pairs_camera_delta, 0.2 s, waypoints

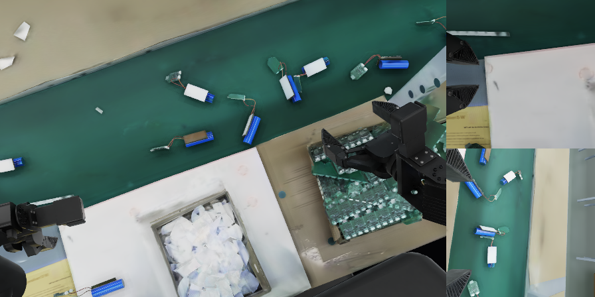R 231 -65 859, -41 -53 74, 87 -47 15, 108. L -361 174 944, 0 24 97, 26 94 -23, 29. Camera 1030, 0 -24 -97

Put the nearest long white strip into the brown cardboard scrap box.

L: position x=-23 y=-23 z=+10 rotation rx=-0.1 ry=+0.3 rz=+0.7 grip=-1
